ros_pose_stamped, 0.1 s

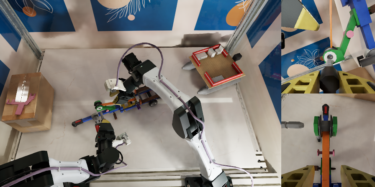R 357 102 136, -27 73 -63, 93 36 0, 31. L 244 137 129, 99 12 -10, -13 33 -93, 19. Camera -37 -10 905, 48 -1 -88, -2 -100 0
right_pose: {position: {x: 0.3571, y: 0.1021, z: 0.1357}, orientation: {x: -0.511, y: -0.743, z: -0.246, w: 0.354}}
right_gripper: {position: 0.0310}
left_pose: {position: {x: 0.2444, y: 0.1371, z: 0.1292}, orientation: {x: -0.460, y: 0.580, z: -0.349, w: 0.575}}
left_gripper: {position: 0.0195}

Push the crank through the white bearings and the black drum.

right_pose: {position: {x: 0.3543, y: 0.1017, z: 0.1340}, orientation: {x: -0.511, y: -0.741, z: -0.241, w: 0.363}}
right_gripper: {position: 0.0306}
left_pose: {position: {x: 0.2444, y: 0.1369, z: 0.1293}, orientation: {x: -0.460, y: 0.580, z: -0.349, w: 0.575}}
left_gripper: {position: 0.0000}
